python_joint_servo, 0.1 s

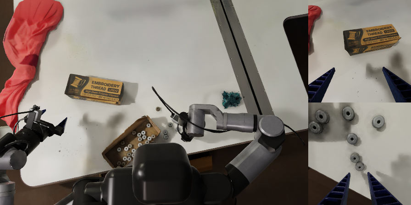R joints -79 -72 78 -131 -82 78 -59, 253 -201 47, -1 0 -100, 76 -65 0, 38. L joints 46 67 57 -122 109 50 119, 339 417 222, 74 -31 -60, -39 -92 -1, 103. Camera 71 -1 1221, 29 -2 -96, -5 -100 1
right.servo_j([-1.379, -1.254, 1.365, -2.294, -1.430, 1.367, -1.030])
right.gripper.move(0.038)
left.servo_j([0.801, 1.171, 1.000, -2.130, 1.901, 0.881, 2.070])
left.gripper.move(0.103)

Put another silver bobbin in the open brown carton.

right.servo_j([-1.359, -1.257, 1.379, -2.287, -1.409, 1.353, -1.038])
